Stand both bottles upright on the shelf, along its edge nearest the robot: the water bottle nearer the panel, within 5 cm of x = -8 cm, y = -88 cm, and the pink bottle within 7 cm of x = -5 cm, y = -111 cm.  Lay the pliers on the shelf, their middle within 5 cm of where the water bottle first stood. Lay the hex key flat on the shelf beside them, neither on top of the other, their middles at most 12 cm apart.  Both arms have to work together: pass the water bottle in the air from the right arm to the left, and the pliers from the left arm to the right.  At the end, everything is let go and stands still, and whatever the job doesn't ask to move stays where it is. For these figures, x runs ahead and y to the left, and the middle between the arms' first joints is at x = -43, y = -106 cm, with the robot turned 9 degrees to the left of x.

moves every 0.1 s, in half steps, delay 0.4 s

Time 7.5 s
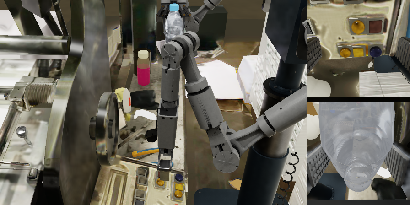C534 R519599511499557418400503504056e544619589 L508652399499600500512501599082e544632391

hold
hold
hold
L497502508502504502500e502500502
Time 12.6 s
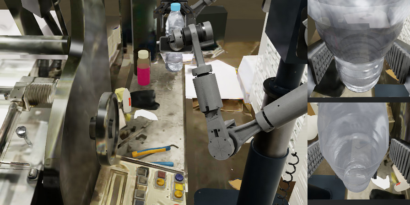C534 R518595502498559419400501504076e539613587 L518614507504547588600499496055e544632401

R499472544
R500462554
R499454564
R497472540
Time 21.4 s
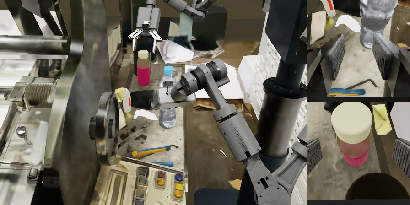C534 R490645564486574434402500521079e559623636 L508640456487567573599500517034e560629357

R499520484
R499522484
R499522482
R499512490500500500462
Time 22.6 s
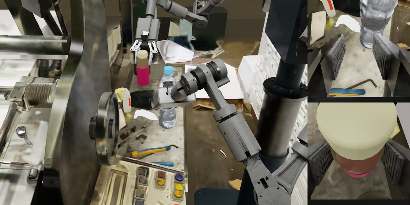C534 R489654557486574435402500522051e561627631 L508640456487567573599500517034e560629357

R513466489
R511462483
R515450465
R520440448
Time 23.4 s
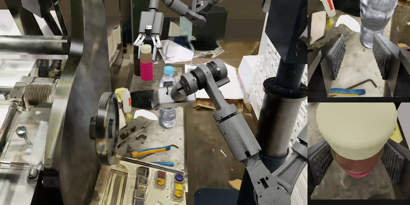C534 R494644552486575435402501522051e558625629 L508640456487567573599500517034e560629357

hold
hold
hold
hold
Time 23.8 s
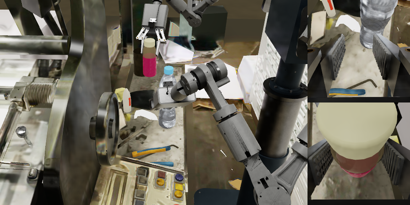C534 R497634540486574435402500521051e552623623 L508640456487567573599500517034e560629357

R530516470500492500490e507512485
R597550405500468498490e521534452
R652566363500450498490e531546430
R632546388498458498490e526536440
R563518449498482500490e514516473
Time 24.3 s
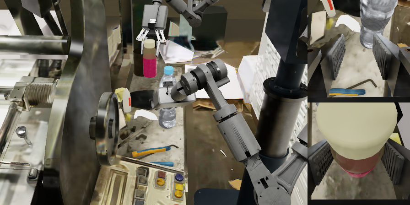C534 R498635539486575435402500521051e553624621 L508640456487567573599500517034e560629357

R511504489
hold
hold
hold
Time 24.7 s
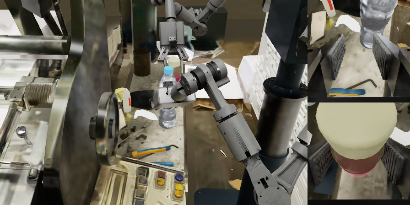C534 R522645518505574433400501494051e557630612 L508640456487567573599500517034e560629357

R500512500
R500524502
R502526502502500498490
R502524500
R500520500
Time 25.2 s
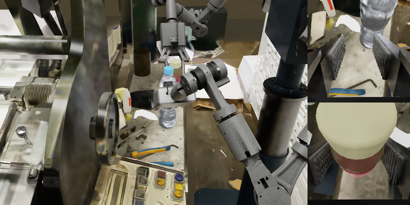C534 R522646517505574433400500493051e558631611 L508640456487567573599500517034e560629357

R500516500
R500514500
R500512500
R502512500
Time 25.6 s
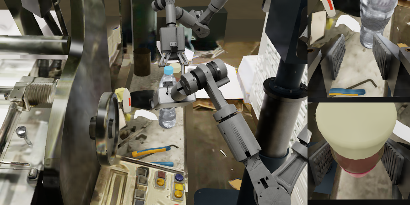C534 R522651518505575434400501494051e560632612 L508640456487567573599500517034e560629357

R502508500500498500530
R500504500500498500530e499498510
R498498504500500500525e497494514
R499494508500500500508
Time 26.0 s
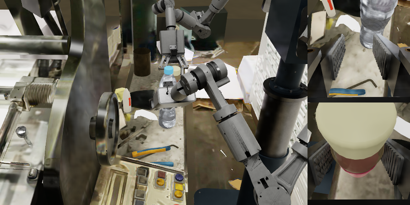C534 R522654518505575434400501494051e562633612 L508640456487567573599500517034e560629357

R499480516
R498470524
R490456533
R487444537
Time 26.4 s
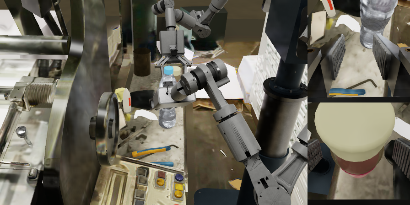C534 R522653518506574433400501493079e561633614 L508640456487567573599500517034e560629357

R474428532502502500500
R466416529504504502500
R457410517508506501500
R454412507512508501500
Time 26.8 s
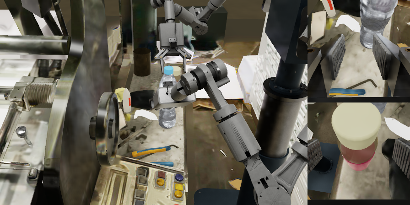C534 R521646523506574433400502493079e557629616 L508640456487567573599500517034e560629357

R449414492512508503500
R447416484512510501500
R444418476514510501472
R442418472514508501472
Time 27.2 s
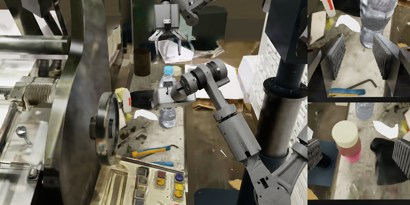C534 R515629528504577437400502496079e545617616 L508640456487567573599500517034e560629357

R448426472512508501479
R452432471512508501500
R458442473510506501507
R462448475508506501500
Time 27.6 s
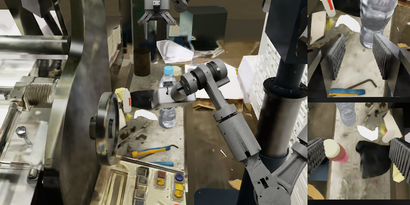C534 R503612525499583445400502504063e531599608 L508640456487567573599500517034e560629357

R479470485506504500500
R496492496
hold
hold
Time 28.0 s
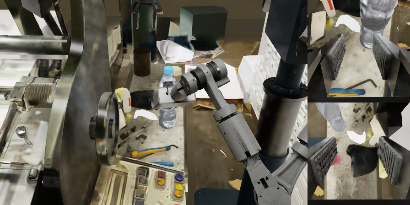C534 R493598520496587452401501510050e524581599 L508640456487567573599500517034e560629357

hold
L500502498e502502502
L496512498498494494500e499506510
L490524497493488488500e494510523
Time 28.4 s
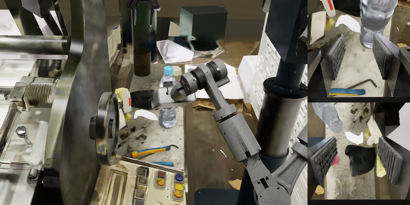C534 R491596518495588453401501511050e523577596 L508640456487567573599500517034e560629357

L486532495489482487500e490514533
L483538493485476483500e487516543
L483544491482472479500e486518553
L481544491482466477500e484520561
L483546489482460475500e487520567
L485542487480456475500e485518571
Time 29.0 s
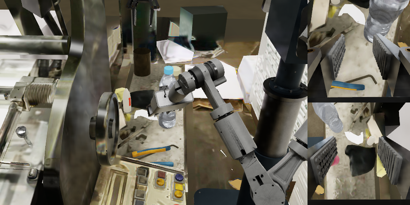C534 R491596518495588453401501511050e523577596 L505646455485573567596493529034e559632362

L489538487478452478500e485514575
L493532486478450480500e488512579
L499526484480448479500e492510581
L505518484481446481500e494508579
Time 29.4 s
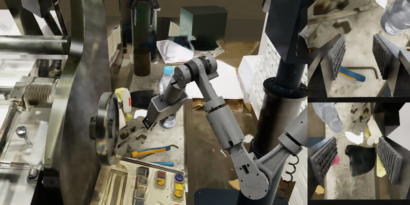C534 R491596518495588453401501511050e523577596 L501656451483584551581483556034e556635375

L511510485481446485500e496504577
L515504489483448487500e497502572
L519498491485452489500e499500566
L521494490485456493500e500498560
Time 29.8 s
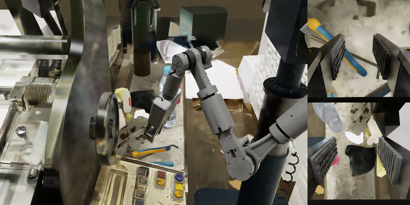C534 R491596518495588453401501511050e523577596 L500663446481594529549484586034e554638391

L522492492488462495500e504498552
L520492495490470497500e503498542
L516494497494478498500e502498530
L510496499496488498500e501498516
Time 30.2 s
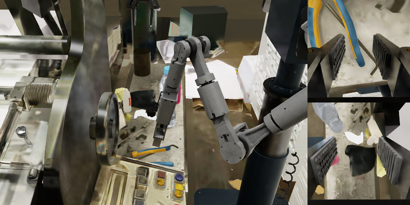C534 R491596518495588453401501511050e523577596 L503663442483598509511493599034e553638405

L504500500e501498508
hold
hold
hold
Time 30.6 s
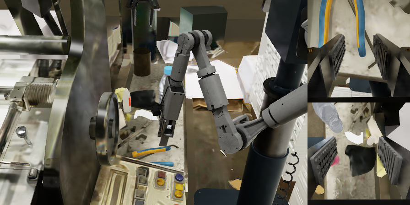C534 R491596518495588453401501511050e523577596 L507662441484599499490500600034e554638413

hold
L500510502500498500496
L498520502
L498526502e502504468
L498528500e497502460
L498526496
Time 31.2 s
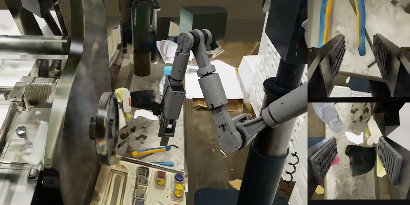C534 R491596518495588453401501511050e523577596 L507662441484599498489500599034e554638413

L500526498500498500500
L500526498
L500526498e495498462
L500522500e489494459
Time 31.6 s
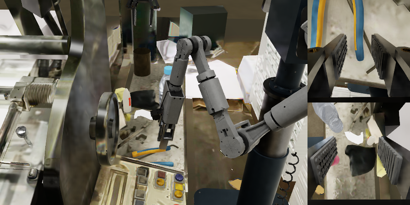C534 R491596518495588453401501511050e523577596 L506667442484599498488500599030e554638409

L498518494
L498510498500500500471
L500502498500500498471
L502502498500500498481
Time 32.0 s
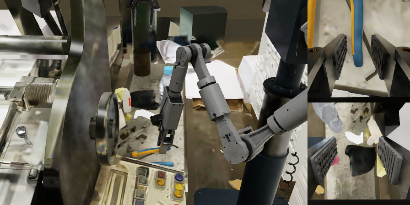C534 R491596518495588453401501511050e523577596 L506672442484599498487500599030e555639404

L502502498500500498487
L500500500500500500487
L500500498498500500488
L508488501
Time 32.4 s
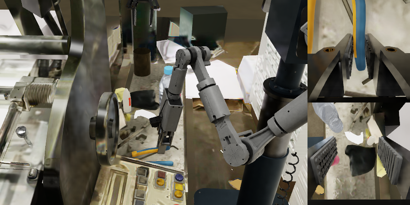C534 R491596518495588453401501511050e523577596 L506674442484599499487499599013e555639402

L516476503
L517464507502514500490e477486490
L517456509502526500490e467480484
L511448507500532502490
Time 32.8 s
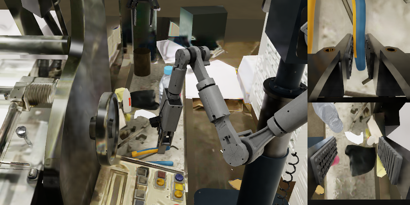C534 R491596518495588453401501511050e523577596 L506674442485599498487500599013e554639402

L509444511500534502490
L505442516500534502490
L501442518500536502490
L496442522500536502490e448458508
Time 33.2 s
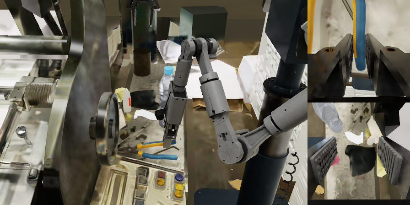C534 R491596518495588453401501511050e523577596 L511666443486599500500500600013e550636401

L492442525502534500490e446454506
L486444525500534502490
L486446529500534502490
L486448531500534500490
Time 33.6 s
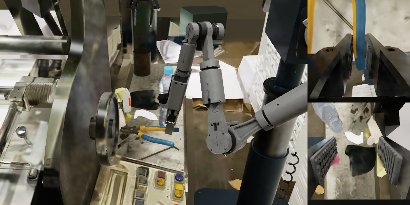C534 R491596518495588453401501511050e523577596 L512654446486599504527500596013e542630405

L482448533502534502490e452446505
L481450535502536502490e454442501
L478452534500536502490
L481454537500534500490
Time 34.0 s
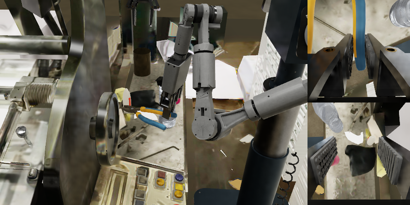C534 R491596518495588453401501511050e523577596 L510644452488599507551500586013e533621407

L481454537500534500490
L479456540500534502490
L479458540500534502490
L481458539500534500490
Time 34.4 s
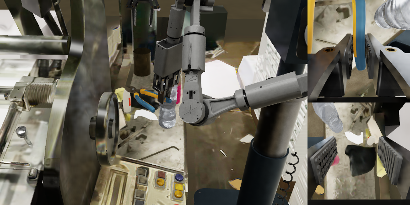C534 R491596518495588453401501511050e523577596 L507634459490599511572500569013e524611409

L481458541500534500490
L479458544500536502490
L477458544500536502490
L479460544500534500490
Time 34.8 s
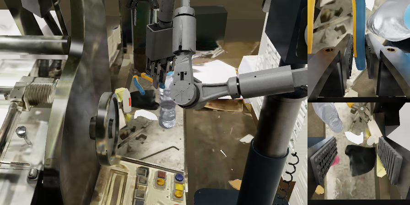C534 R491596518495588453401501511050e523577596 L503625467493599513588500548013e519600414

L479462544500534500490
L479462544500534500490
L481462543500534500490
L481464543502532502490
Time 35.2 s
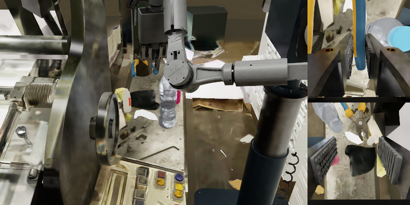C534 R491596518495588453401501511050e523577596 L499617476497599514598500522013e515589419

L481464543502532502490
L490478523500518500490
L498492506
hold
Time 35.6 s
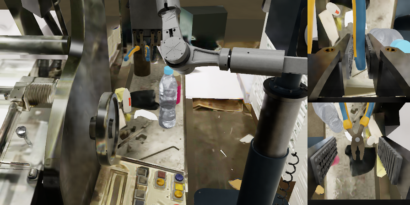C534 R491596518495588453401501511050e523577596 L494610485501599515600500496013e513578425

hold
hold
L496486496
L491472493
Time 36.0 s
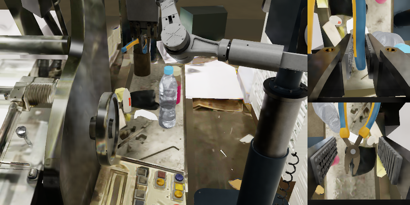C534 R491596518495588453401501511050e523577596 L493606489503599515599500485013e513572428

L491462493
L494460494
L496464496
L498470498
L498476500
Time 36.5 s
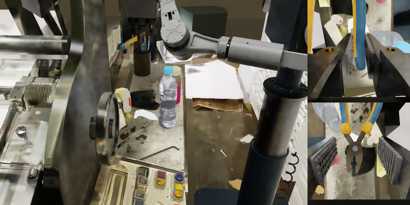C534 R491596518495588453401501511050e523577596 L491603488503599515599499485013e512570428

L500478500
L500486500
L500496500
hold
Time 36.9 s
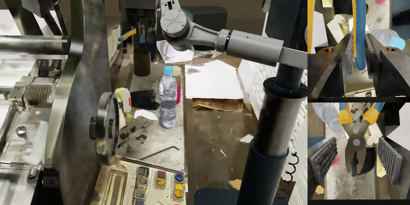C534 R491596518495588453401501511050e523577596 L491596488503599515599500485013e512564429

hold
hold
hold
R500500500500500500460
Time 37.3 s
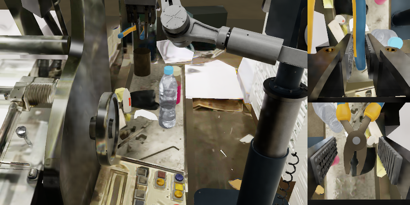C534 R491596518495588453401501511050e523577596 L491594488503599515599500485013e512562429

R500500500500500500460
R500500500500500500460
R502500500500500500476
R500500500498502500476
R498500500500502500476
hold
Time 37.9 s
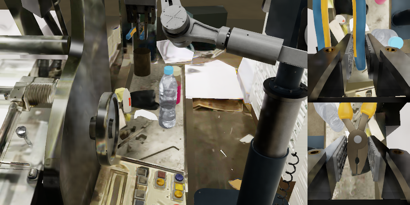C534 R491596519496589454400500510024e523577596 L491594487502599515599500485013e512562429

hold
hold
hold
L500498500500498500517
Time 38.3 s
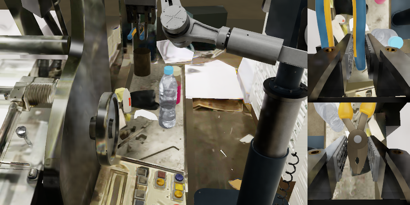C534 R492596519496588454400500510024e523577596 L491594487502599515599500485013e512562429

L498496502500498500517
L498494502500498500515
L500492500500502500505
L501476492
L501458486
L504444472506498506500
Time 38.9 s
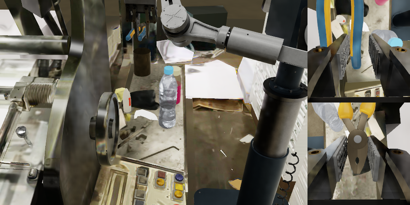C534 R491597519496589454401501512024e523577596 L490593488502599515599500487026e512561429

L505436460513496509500
L506436445519496513500
L507438437525494516500
L503466460520454499500
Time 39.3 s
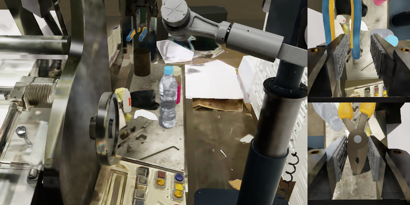C534 R491597519496589454401501512024e523577596 L491587486502599516599500487028e512558428

L499492486510416477500
L500502500508410469500
L500500502508410469500
L500500500508408469500
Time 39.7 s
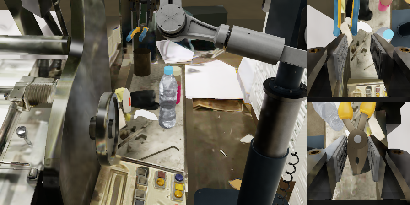C534 R491597519496589454401501511024e523577596 L493574475492595530600508499028e509558418

L500500500508408471500
L502500500508408471500
L502500500508410469500
L500500502503452484500
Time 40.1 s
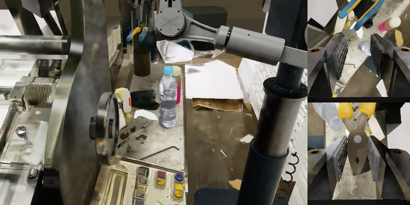C534 R491597519496589454401501511024e523577596 L493574474492595531575485564028e509559419

L500500502500492498500
hold
hold
hold
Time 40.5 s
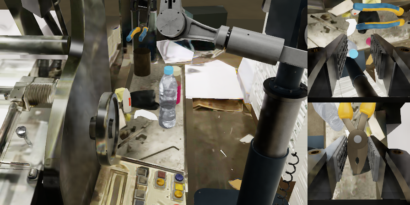C534 R491597519496589454401501511024e523577596 L493573474492595531516471594028e510561421

hold
R500506504e502508506
R497524516498500498490e505524518
R494546532496500498490e513546535
R493570549496502498490e520566553
R497590564496502498490e531582566
R504606578496502498490e546592579
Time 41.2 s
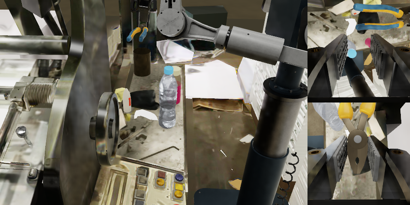C534 R491598519496589454401501511024e524579597 L493573475492595531515471594028e510560422

R514616589e560598588
R527624598500504500490e575598593
R542628603e589594598
R558626606504502500490e601584597
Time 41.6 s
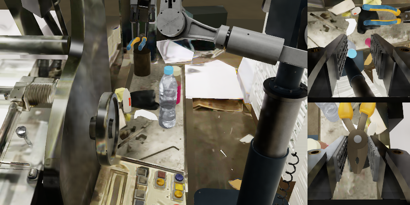C534 R490613530496587451401502511024e529592608 L493573475492595531515471594028e510560422

R570620605506500500490e609570592
R579610601506498500490e613556586
R585598592508498499490e612542578
R586584582508496499490e603528567
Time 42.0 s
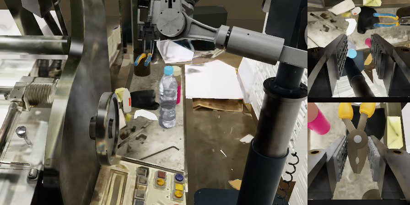C534 R497638550495587450401501512024e545611627 L493573475492595531515471594028e510560422

R583568568508496497490e592518555
R572552555508496497490e575508545
R555536538506496498490e556504532
R534522522e533502518
